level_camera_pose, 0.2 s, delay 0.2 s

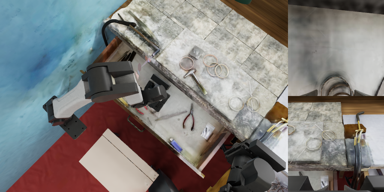R 333 686 -21, 55 57 61, 74 1 -67, 31. L 49 935 207, 43 84 32, 74 -13 -66, 73. Camera 755, -1 97 24, 100 1 0
R583671245555557561574501433031 L512734302543584532574487434073

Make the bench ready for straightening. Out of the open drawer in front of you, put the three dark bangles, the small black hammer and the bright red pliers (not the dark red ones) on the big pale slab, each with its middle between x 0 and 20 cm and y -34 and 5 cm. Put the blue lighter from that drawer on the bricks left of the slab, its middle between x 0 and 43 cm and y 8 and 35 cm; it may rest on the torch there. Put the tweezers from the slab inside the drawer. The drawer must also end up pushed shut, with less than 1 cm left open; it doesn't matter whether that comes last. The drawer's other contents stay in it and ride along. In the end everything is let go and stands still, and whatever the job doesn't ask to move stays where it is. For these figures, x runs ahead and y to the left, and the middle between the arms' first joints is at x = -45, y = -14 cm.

L512734302543584532574487434048
